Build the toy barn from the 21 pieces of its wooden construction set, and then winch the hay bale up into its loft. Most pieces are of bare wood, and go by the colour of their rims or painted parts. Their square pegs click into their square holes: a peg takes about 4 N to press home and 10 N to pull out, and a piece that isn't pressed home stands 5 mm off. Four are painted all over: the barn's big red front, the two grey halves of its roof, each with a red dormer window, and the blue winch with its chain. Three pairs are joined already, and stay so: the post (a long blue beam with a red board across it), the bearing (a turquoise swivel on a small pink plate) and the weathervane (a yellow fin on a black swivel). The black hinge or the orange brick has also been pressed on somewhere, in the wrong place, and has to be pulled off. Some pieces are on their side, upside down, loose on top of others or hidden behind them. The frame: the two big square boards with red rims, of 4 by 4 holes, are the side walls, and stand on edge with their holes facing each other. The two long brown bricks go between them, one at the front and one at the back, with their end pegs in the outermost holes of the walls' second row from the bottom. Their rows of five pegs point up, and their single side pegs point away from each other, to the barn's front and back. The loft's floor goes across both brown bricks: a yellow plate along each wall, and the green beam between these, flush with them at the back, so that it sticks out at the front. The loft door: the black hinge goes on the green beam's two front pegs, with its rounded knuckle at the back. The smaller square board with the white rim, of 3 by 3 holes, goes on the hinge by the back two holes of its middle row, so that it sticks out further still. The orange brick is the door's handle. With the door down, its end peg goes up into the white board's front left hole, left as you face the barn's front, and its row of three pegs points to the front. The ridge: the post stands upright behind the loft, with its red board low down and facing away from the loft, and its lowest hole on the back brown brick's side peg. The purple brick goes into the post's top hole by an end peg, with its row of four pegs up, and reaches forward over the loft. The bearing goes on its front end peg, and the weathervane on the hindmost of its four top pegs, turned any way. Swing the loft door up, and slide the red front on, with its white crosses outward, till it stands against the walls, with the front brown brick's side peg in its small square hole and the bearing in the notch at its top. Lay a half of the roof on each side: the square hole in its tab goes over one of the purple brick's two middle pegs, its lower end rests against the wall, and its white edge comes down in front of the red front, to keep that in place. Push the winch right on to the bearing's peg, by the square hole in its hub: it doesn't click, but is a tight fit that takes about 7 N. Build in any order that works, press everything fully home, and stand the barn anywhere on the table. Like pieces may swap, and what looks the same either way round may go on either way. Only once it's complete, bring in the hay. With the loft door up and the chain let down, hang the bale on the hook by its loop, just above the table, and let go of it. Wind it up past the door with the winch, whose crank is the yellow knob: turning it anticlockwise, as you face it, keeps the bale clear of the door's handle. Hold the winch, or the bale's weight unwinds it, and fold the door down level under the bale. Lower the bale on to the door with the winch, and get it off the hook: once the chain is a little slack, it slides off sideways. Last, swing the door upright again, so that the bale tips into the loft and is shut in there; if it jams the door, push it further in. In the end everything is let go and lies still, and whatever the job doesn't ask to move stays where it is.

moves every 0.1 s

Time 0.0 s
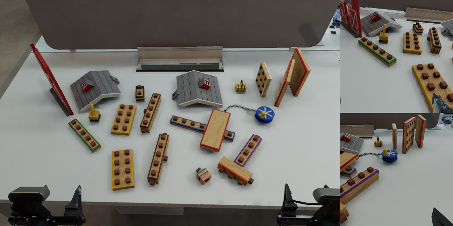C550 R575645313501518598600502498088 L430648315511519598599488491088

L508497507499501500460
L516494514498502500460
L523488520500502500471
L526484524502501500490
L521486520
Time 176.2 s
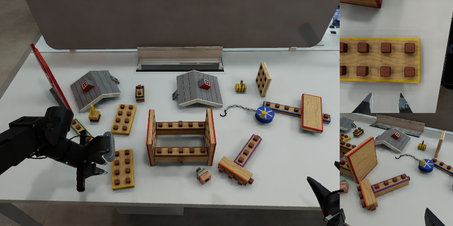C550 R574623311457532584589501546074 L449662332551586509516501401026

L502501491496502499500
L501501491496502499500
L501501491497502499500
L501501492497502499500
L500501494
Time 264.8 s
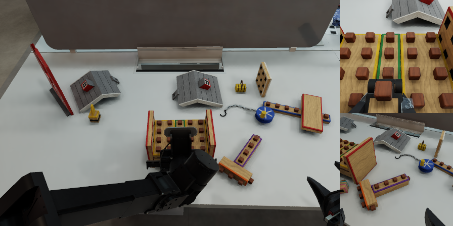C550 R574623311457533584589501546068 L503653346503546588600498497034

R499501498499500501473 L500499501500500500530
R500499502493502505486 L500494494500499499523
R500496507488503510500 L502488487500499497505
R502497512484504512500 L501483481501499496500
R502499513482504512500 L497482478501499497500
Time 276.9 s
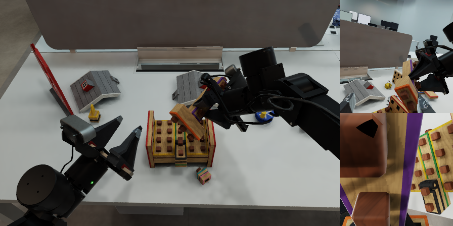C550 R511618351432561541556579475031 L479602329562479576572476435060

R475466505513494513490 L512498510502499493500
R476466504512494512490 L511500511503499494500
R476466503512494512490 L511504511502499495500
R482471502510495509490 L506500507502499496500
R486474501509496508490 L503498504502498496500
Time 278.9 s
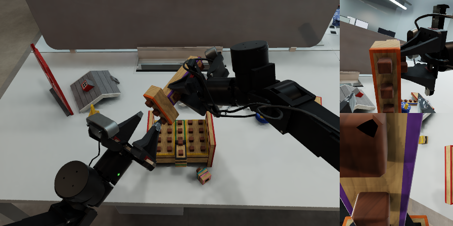C550 R496603352416535541538593499031 L487606336559471575569470434060

R499494500
R499497500
hold
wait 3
L506497507500501499500
L510495512
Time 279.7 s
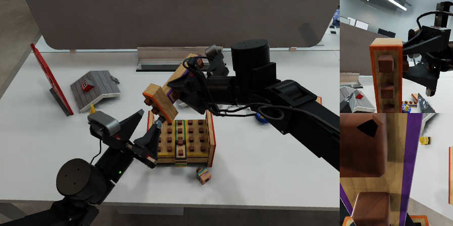C550 R496602352415534542537593500031 L488605337559471575569470434060

L511496513499501500500
L507499507
L506501506
L507501507498502500500
L507501507
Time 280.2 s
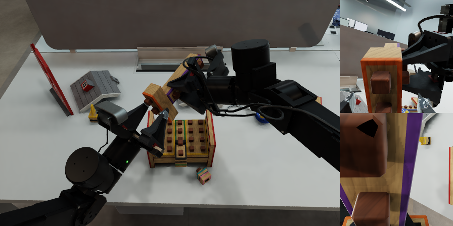C550 R496602352416534542537593500031 L492602341559470575569470434060

L507501506
L506501506
L506501506498501501500
L506501506497501501500
L505502504
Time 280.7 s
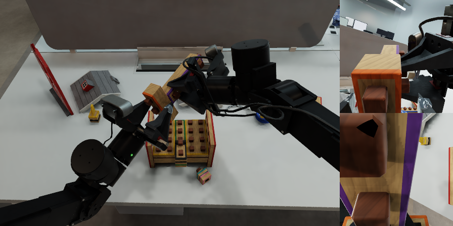C550 R496602352416534542537593500031 L494601344560471575568470434060

L503504502
L502504501
L501503500
L501503500
L501503500
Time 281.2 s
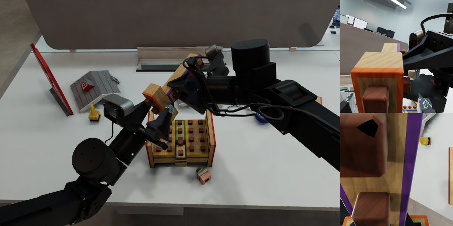C550 R496602352416534542537593500031 L494602344560472575568469434060

hold
hold
L500501500500500500460
L500501500500500500460
L500500500500500500460
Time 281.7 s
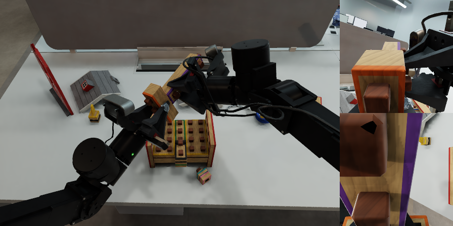C550 R496602352416534542537593500031 L494602344560473575568469434031

L500499499500500500470
L500500500500500500470
L500500500500500500470
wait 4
R504500505501502499490 L499500499
R508500510502504498490 L498501498
R510498514503506498490 L499502498
R512496516505508498490 L499502499
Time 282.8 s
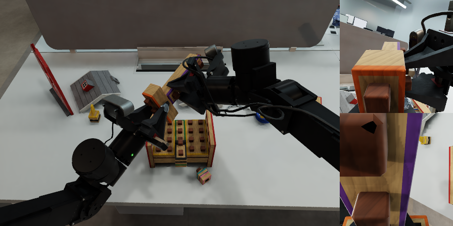C550 R496602352415534541537593500031 L494602344560473575568469434031

R513495518506509498490 L499503499499500501490
R514494521506510498490 L499503499
R516494523507511498490 L500504498
R518493525508512498490 L500504498
R520492528508514497490 L499504499
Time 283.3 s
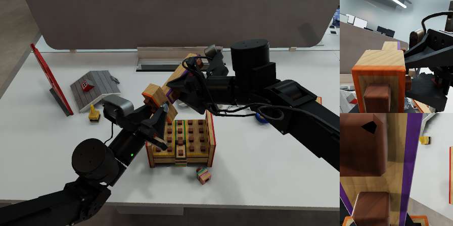C550 R496602352415534541537593501031 L494602344560473575568469434031

R521491530509515497490 L499504499
R522491530509515497490 L500504498
R522490530509515497490 L500504498
R522491530509515497490 L500504499
R522491530509515497490 L500504499
R522491530509515497490 L500504499
R522491530509515497490 L499504499
R522491530509515497490 L499504499
R522491530509515497490 L500504498
R522491530509515497490 L500504498
R522491530509515498490 L500504499
R522491530509515498490 L500504499
R524490533509517497490 L500504498
R527490535509518497490 L499503498
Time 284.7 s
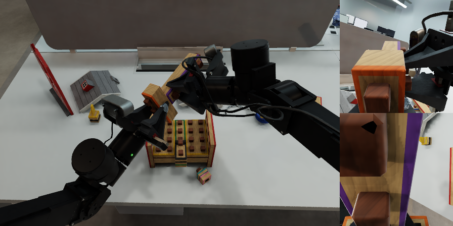C550 R496602352415533541537593501031 L494602344560473575569469434031

R529489537510519496490 L499502498
R530489539510521496490 L499502498
R533489541511522496490 L499502498500501500490
R534489543511523496490 L499502498
R534489543511523496490 L500502497
R534489543511523496490 L500502497
R534489543511523496490 L500502497
R534489543511523496490 L500502497
R534489543511523496490 L500502497
R534489543511523496490 L500501497
R534489543511523496490 L500502497
R534489543511523496490 L500502497
R534489543511523496490 L500502497
R534489543511523496490 L500502497
R536488545512524495490 L500502497
R538487547513525495490 L500502497501501501490
R540487549513527495490 L500503496
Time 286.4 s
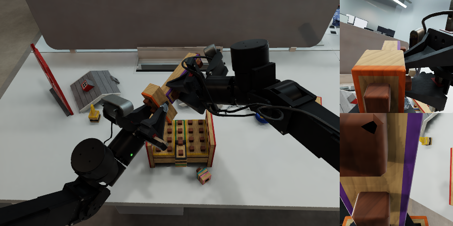C550 R495601352415533542537593502031 L494602344560473575569469434031

R542487551513528495490 L500503496
R544486552514529494490 L500503497
R521493522507512497490 L502498497
L499497500
R499502500 L499497500
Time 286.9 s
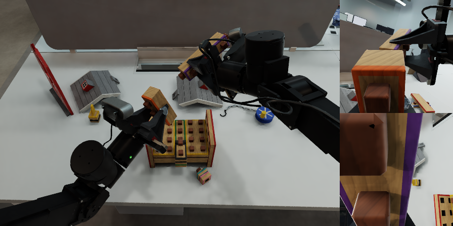C550 R508597366432530567543590503031 L494604343561474575568470434031

R500502500 L499498500
R500502500 L499498500
R500502500
R500502500
R500502500
R500502500
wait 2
R508506506497501497490
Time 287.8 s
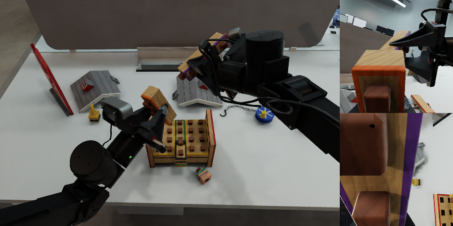C550 R508597366432531566544590504031 L493603343561473575569470434031

R515511512496502494490
R520523511493502488490
R519532506491500484490
R518537499490499481490
R517539495490499480490
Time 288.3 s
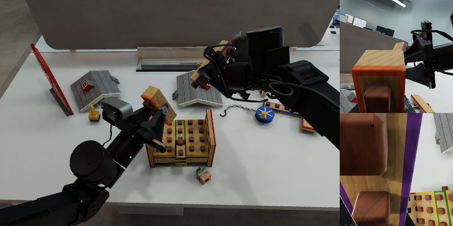C550 R517609369440552561561579493031 L493603343561473575569470434031

R519536492490498481490
R520535490490497481490
R521532487490496481490
R521531485489496481490
R522530483488494482490
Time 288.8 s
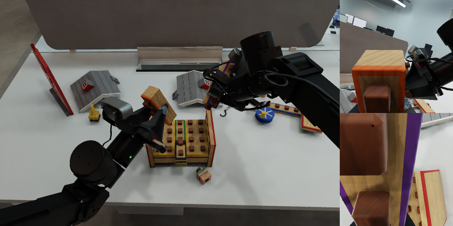C550 R524623364455576547581557488031 L493603343561473575569470434031

R522530481488494482490
R522533480488493483490
R521534480488493484490
R515525485491495489490
R515525484491495490490
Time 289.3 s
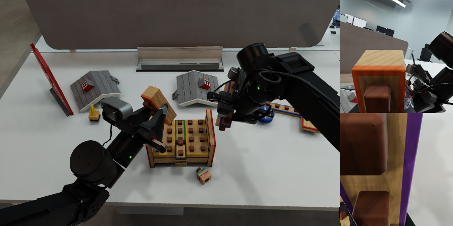C550 R532636356468590530593536490031 L493603343561473575569470434031

R517529482490494489490
R516529482490495490490
R517529480489494490490
R518529478489492489490
R516525480490493490490
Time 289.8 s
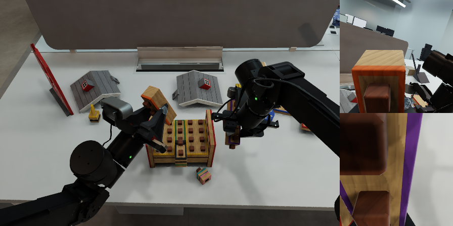C550 R539648349479597514598522496031 L493603343561473575569470434031

R517524478489493491490
R519525475487492490490
R517522478488494491490
R517520475488493492490
R519521472487491491490
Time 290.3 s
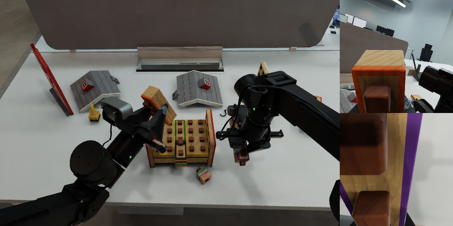C550 R545657340489599497599511506031 L493603343561473575569470434031

R516517476488493492490
R516516477488493493490
R516515476488493494490
R516516475488493493490
R511510481491495495490
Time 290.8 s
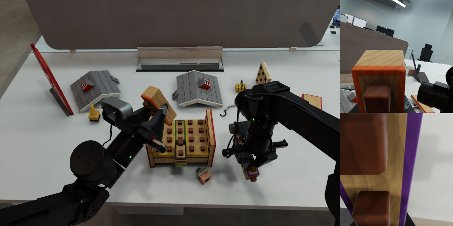C550 R550664332498598482599505515031 L493603343561473575569470434031

R509510486493497496490
R508511487494498497490
R507512488495498497490
R506510490496498497490
R506509491496499497490
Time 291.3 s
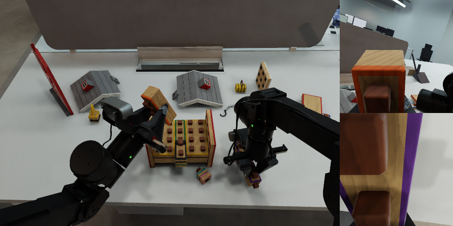C550 R552669330500598478598504519031 L493603343561473575569470434031

R506508491495499497490
R506508491495499497490
R506508490495499497490
R506505491496499497490
R505503492497500498490
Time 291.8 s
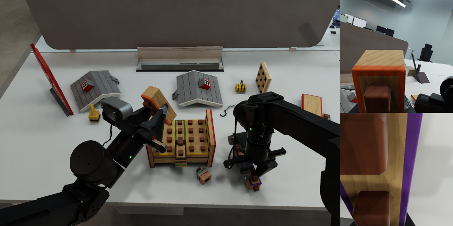C550 R552672329501597476598504521031 L493603343561473575569470434031

R504501493497500498490
R504500493497500498490
R504500493497500498490
R504500493497500498490
R503500494497500498490
R502500495
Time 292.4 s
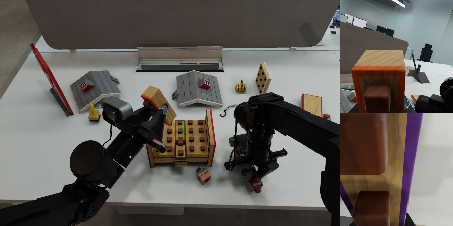C550 R553672327503596474598503521031 L493603343561473575569470434031

R501500498
hold
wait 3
R501503501
R501506501
R501508502501500499490
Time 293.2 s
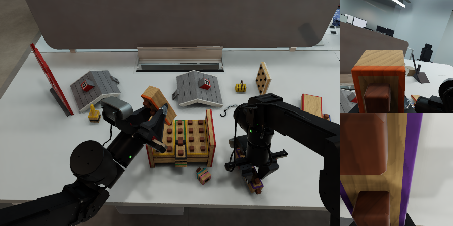C550 R554673327503596473598503521031 L493603343561473575569470434031

R501508502
R501506502
R500503502
R500502502
R500502501
R500502501
R500502501
R500502501
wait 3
R499501498500500500530 L500500501
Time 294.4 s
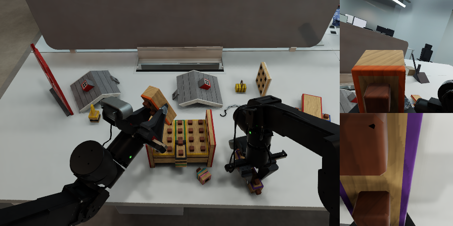C550 R554675327504596473598502521034 L493603343561473575569470434031

R498501497499500501530 L500499501
R498494499499500501524 L496491504500497506490
R497485501499500501505 L492482507500495512490
R497477503500501502500 L492476514500494518490
R497473503 L494479520499493521490
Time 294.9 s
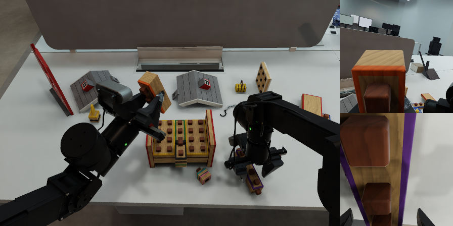C550 R553671329504596473598502521059 L491594347560480578576482437031

R500468503501502505500 L496495521498494523490
R502465503503502507500 L495506521498494523490
R505469501505503509500 L494517521498495523490
R505475499506503511500 L494523522499496523490
R505480498507503511500 L493526521499496523490
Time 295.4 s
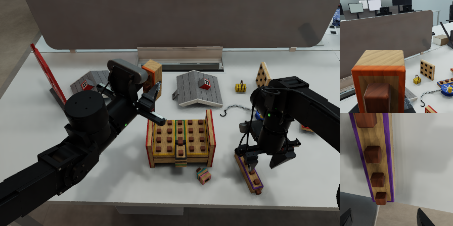C550 R557659330492598479598512515059 L489599356556502583582509444031

R504483500508503511500 L492525521499497522490
R504483501510503511500 L491523519499498522490
R504483500510502512500 L490523519499498522490
R504483500510502511500 L490524518498499522490
R504484501511501511500 L489524517498500522490
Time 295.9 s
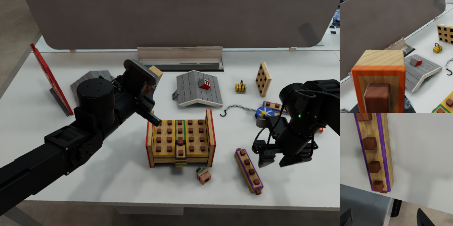C550 R561654329476597494596524512059 L484610365550523584576535445031

R503483500512501510500 L487525516497501522490
R503482500512501510500 L487525515497502522490
R503482500512501509500 L486525513496503522490
R504483500512501509500 L485525512496503522490
R503482500513500509500 L484525511495504522490
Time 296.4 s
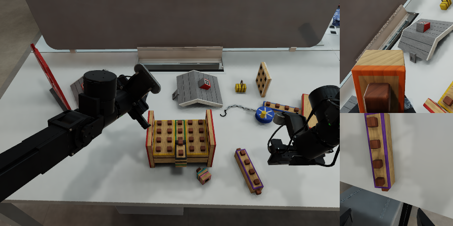C550 R565648328465593511593534513059 L477622372541543580557556440031

R503482500514500509500 L484525510495505522490
R503482499514500508500 L483525508495505521490
R503482499514500507500 L482525507494506520490
R502482499515499506500 L482525506493507520490
R502482498515499506500 L481525505493508520490
